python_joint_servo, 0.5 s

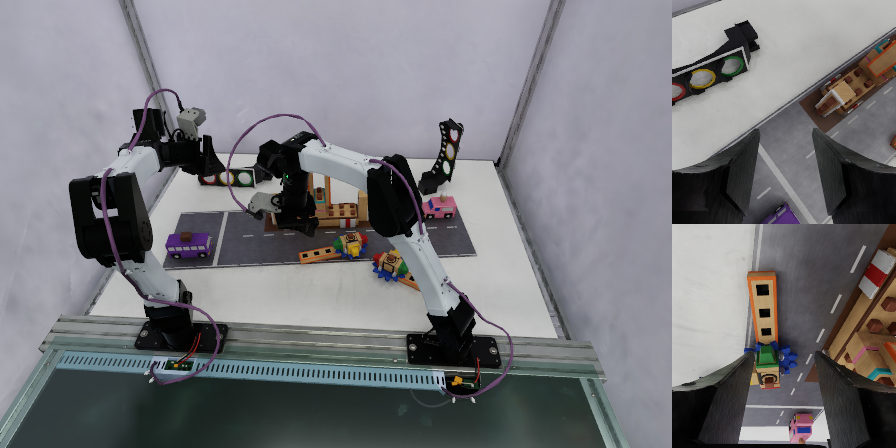R joints 55 128 122 -76 -3 -54, 274 45 111, 4 14 -99, 94 32 8, 55. L joints 14 77 61 -17 42 17, 384 293 218, 76 -50 -41, -50 -86 11, 48. Camera -459 -83 819, 72 5 -69, 6 -100 -1
right.servo_j([0.952, 2.234, 2.136, -1.335, -0.047, -0.945])
right.gripper.move(0.055)
left.servo_j([0.242, 1.349, 1.066, -0.301, 0.731, 0.300])
left.gripper.move(0.048)

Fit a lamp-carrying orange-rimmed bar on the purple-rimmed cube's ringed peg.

right.servo_j([0.975, 2.312, 2.118, -1.377, 0.001, -0.908])
right.gripper.move(0.054)
left.servo_j([0.326, 1.161, 1.127, -0.674, 0.552, 0.388])
